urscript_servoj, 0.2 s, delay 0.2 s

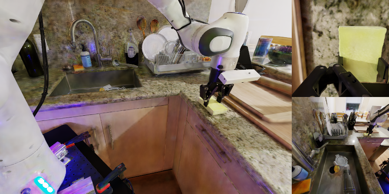R joints -5 37 -21 -98 20 133 -91, 624 -258 24, 3 2 -100, -81 58 -1, 58. Camera 28 -403 366, 65 58 -49, 67 -75 -1
servoj([-0.0824, 0.6390, -0.3610, -1.7179, 0.3426, 2.3147, -1.5828])
rq_move(88)

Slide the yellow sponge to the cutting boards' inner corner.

servoj([-0.0152, 0.7357, -0.3590, -1.5598, 0.3165, 2.2336, -1.4417])
rq_move(205)
